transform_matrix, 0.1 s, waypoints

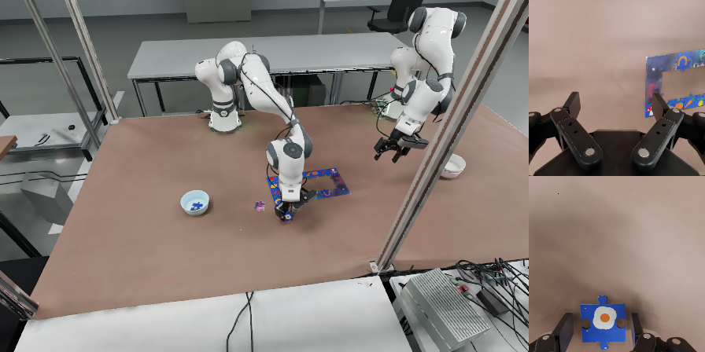R 702 -287 10, 0 0 -100, 59 -81 0, 59. L 587 145 172, 0 -25 -97, 1 -97 25, 84. Camera 1492 -486 987, -73 9 -68, 12 99 0
right matrix: 0.806 0.592 0.003 0.702 0.592 -0.806 -0.001 -0.287 0.002 0.002 -1.000 0.010; gripper: 0.059
left matrix: 1.000 0.014 -0.004 0.587 0.012 -0.967 -0.253 0.145 -0.008 0.253 -0.967 0.172; gripper: 0.084

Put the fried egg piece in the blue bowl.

right matrix: 0.807 0.590 -0.004 0.701 0.590 -0.807 -0.001 -0.288 -0.004 -0.001 -1.000 0.010
left matrix: 1.000 0.020 -0.004 0.587 0.018 -0.966 -0.257 0.144 -0.009 0.256 -0.967 0.172
